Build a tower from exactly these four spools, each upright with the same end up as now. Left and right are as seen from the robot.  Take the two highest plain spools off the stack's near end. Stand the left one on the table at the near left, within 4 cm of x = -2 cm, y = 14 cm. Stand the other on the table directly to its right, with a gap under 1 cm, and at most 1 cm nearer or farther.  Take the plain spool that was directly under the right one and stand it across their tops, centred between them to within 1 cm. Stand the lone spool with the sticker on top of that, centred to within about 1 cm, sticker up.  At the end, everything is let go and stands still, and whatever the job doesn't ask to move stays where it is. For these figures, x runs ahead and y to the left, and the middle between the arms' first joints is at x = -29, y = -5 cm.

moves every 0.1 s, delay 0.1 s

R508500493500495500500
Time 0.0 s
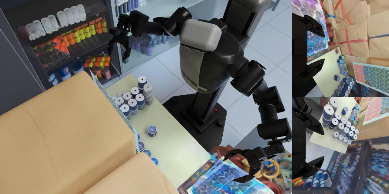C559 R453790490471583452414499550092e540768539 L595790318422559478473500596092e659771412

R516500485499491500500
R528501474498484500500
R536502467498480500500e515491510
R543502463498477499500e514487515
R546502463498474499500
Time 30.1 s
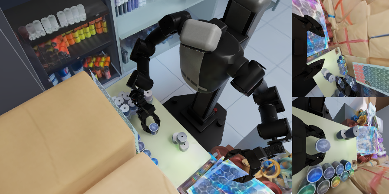C559 R515827387541577452422502437055e501772499 L595790318422559478473500596092e659771412

R524431484497490501490
R536446479498490501490e492495462
R544460476498491502490e500499457
R543478481498492500490
R532487485498494500490
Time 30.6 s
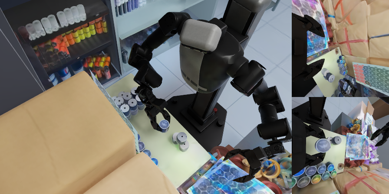C559 R531803379547577457432501427055e497770485 L595790318422559478473500596092e659771412

R514495492
R504496496
R498498498
R498498498
R498497498
R498497498
R499498499
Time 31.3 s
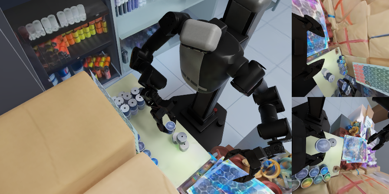C559 R537801377549577458435500424055e498770480 L595790318422559478473500596092e659771412

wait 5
R507500497
R514500494
R525500491
R529500489
R533501489
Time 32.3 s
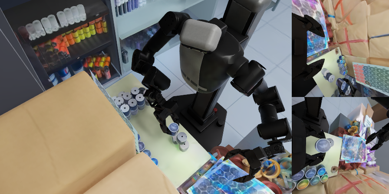C559 R543801373548576457434500425055e500771476 L595790318422559478473500596092e659771412

R533502489
R526508492
R517513495
R508515499
R505512501
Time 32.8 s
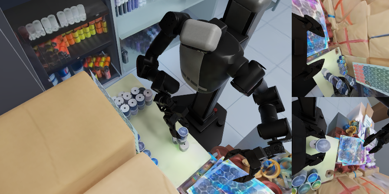C559 R554803369548576457434499425055e506772469 L595790318422559478473500596092e659771412

R502507501
R501504501
R501502501
R501502501
R501502501
R501502501
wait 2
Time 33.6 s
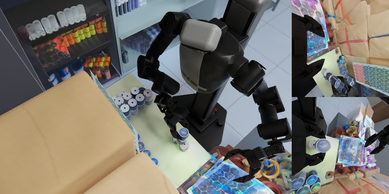C559 R555805369549576457434500425055e507773470 L595790318422559478473500596092e659771412

hold
hold
R500500500500500500538
R500500500500500500538
R500499500500500500532
R500499500500500500515
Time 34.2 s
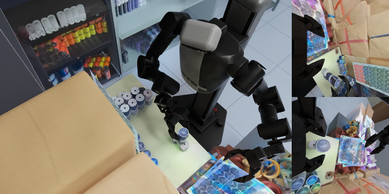C559 R555806369549576458434500424083e507773470 L595790318422559478473500596092e659771412

R495496503
R491492507
R482485514
R477479519
R471475521
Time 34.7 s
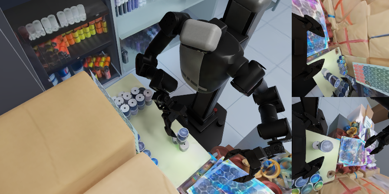C559 R551802373549577458435500424093e504772473 L595790318422559478473500596092e659771412

R469474523
R474479519
R481484513
R491491507
R496496502
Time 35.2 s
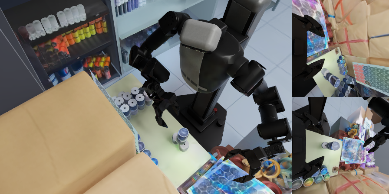C559 R539793382549577458435500424093e496768481 L595790318422559478473500596092e659771412

hold
hold
hold
hold
hold
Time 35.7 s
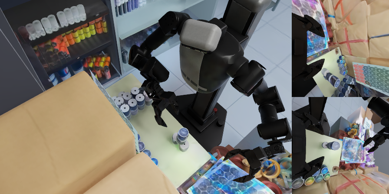C559 R539792383549576458434500424093e495768481 L595790318422559478473500596092e659771412

hold
hold
hold
hold
hold
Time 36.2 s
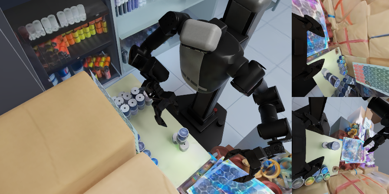C559 R539792383549576458434500424093e495768481 L595790318422559478473500596092e659771412

hold
hold
hold
hold
hold
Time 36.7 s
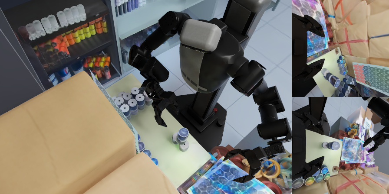C559 R539792383549576458434500424093e495768481 L595790318422559478473500596092e659771412

done
